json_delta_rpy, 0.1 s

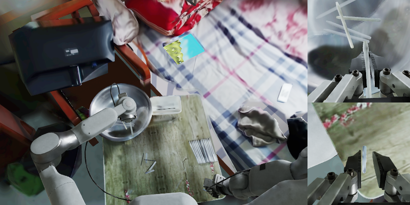R 173 -270 84, 8 21 -97, 93 -36 -1, 19. L 558 123 142, 16 3 -99, 18 -98 0, 7. Camera 75 16 1336, 44 -3 -90, -6 -100 0

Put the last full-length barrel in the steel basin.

{"left": {"position": {"x": 11.1, "y": 5.2, "z": -6.7}, "rotation": {"roll": 0.1, "pitch": -0.1, "yaw": 0.4}, "grip": 0.00}}
